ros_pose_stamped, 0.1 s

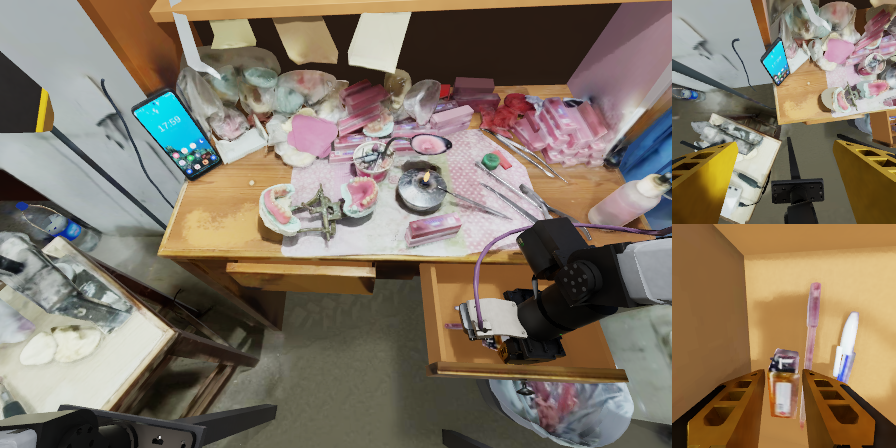R 210 -221 70, -17 18 -97, 98 11 -15, 33. L 279 347 454, 46 -2 -89, -4 -100 0, 93. Camera 108 12 612, 48 11 -87, 12 -99 -6
right_pose: {position: {x: 0.2098, y: -0.2212, z: 0.0699}, orientation: {x: -0.666, y: -0.735, z: -0.013, w: 0.124}}
right_gripper: {position: 0.0325}
left_pose: {position: {x: 0.2787, y: 0.3466, z: 0.4538}, orientation: {x: 0.971, y: -0.018, z: 0.236, w: 0.006}}
left_gripper: {position: 0.0930}

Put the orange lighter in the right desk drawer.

right_pose: {position: {x: 0.2117, y: -0.2209, z: 0.0709}, orientation: {x: -0.666, y: -0.735, z: -0.017, w: 0.122}}
right_gripper: {position: 0.0453}
left_pose: {position: {x: 0.2785, y: 0.3465, z: 0.4540}, orientation: {x: 0.971, y: -0.019, z: 0.237, w: 0.006}}
